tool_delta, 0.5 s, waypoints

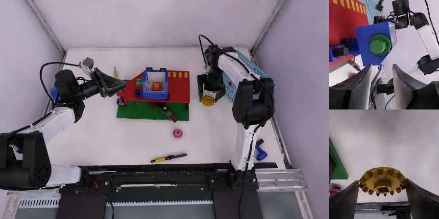R 218 760 461, -2 100 -3, 100 2 -2, 69. L -165 605 433, 81 9 58, 22 -96 -17, 28. Camera 837, 1 88 47, 100 -1 0

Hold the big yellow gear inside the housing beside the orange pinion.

R481485408517508529459 L456530501516494528501
